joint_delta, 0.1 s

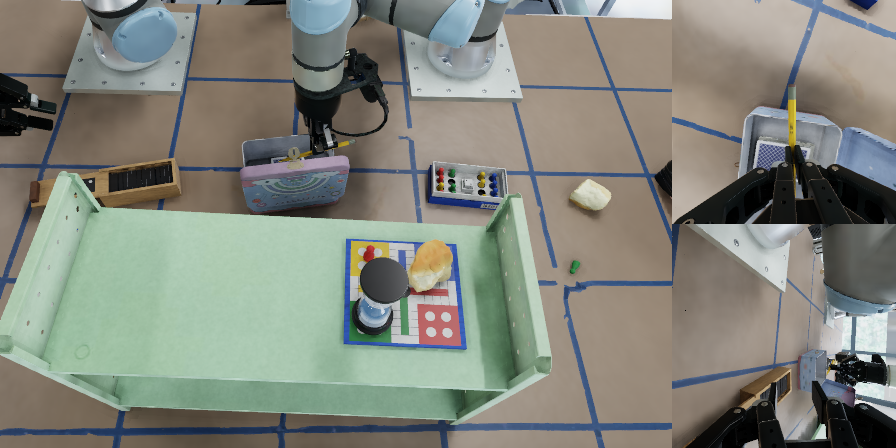R joints 34 -81 120 -71 -70 -258, 305 -420 136, -17 85 -50, -10 49 87, 40. L joints -118 -95 -123 -52 90 -139, 333 43 99, 0 0 -100, 94 34 0, 7. Camera 889 38 807, -49 5 -87, 1 100 5

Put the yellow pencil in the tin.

R500500500500500500499 L436458549497499525493
